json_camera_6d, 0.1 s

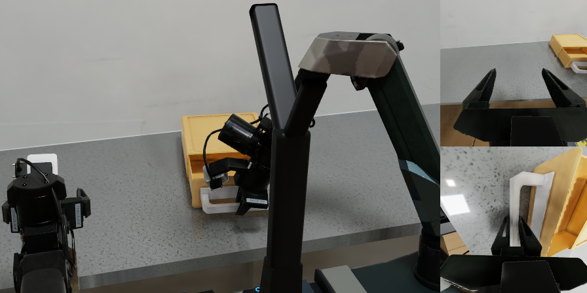R 41 122 1225, -31 67 67, -11 -73 68, 15. L -279 81 976, -23 -33 92, 97 -5 23, 89. Camera 695, 0 -89 -45
{"right": {"position": [0.041, 0.122, 1.225], "rotation": [-0.945, -0.130, -0.299, -0.114, -0.728, 0.676], "gripper": 0.015}, "left": {"position": [-0.279, 0.081, 0.976], "rotation": [0.027, -0.944, -0.329, 0.973, -0.050, 0.226], "gripper": 0.089}}

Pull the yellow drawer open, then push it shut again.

{"right": {"position": [0.044, 0.130, 1.211], "rotation": [-0.946, -0.117, -0.302, -0.128, -0.722, 0.680], "gripper": 0.000}, "left": {"position": [-0.279, 0.081, 0.976], "rotation": [0.027, -0.944, -0.329, 0.973, -0.050, 0.226], "gripper": 0.089}}
